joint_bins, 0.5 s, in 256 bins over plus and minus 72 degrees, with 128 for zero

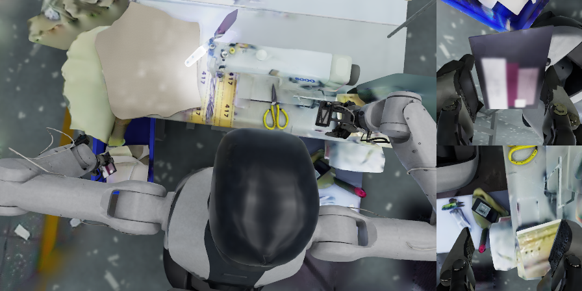R joints -104 13 118 -120 10 -48 67, 319 -267 566, 3 37 -93, 100 -9 0, 84. L joints -90 -14 157 -105 -42 9 -11, 73 536 269, -4 0 -100, 62 -79 -3, 62. Camera 121 60 1516, 7 2 -100, 14 -99 -1

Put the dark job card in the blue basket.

128 128 128 128 128 128 128 178 132 171 131 169 94 131 151 46
